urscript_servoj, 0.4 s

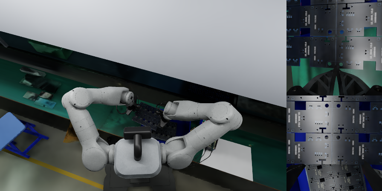R joints -118 48 99 -137 95 31 6, 275 -170 200, 9 18 -98, 89 -45 0, 82. L joints 146 69 -130 -109 -61 18 -31, 367 16 199, 4 -25 -97, -90 42 -14, 5. Camera -125 -15 1321, 48 -2 -88, -3 -100 1
servoj([-2.0680, 0.8337, 1.7261, -2.3883, 1.6593, 0.5400, 0.0966]) # right
rq_move(0) # right
servoj([2.5458, 1.2031, -2.2629, -1.9000, -1.0578, 0.3098, -0.5442]) # left
rq_move(241) # left

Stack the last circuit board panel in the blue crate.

servoj([-1.9884, 0.7851, 1.6060, -2.4060, 1.5487, 0.5016, 0.1537]) # right
servoj([2.5900, 1.2511, -2.3349, -1.9110, -1.0989, 0.3630, -0.5039]) # left
rq_move(244) # left
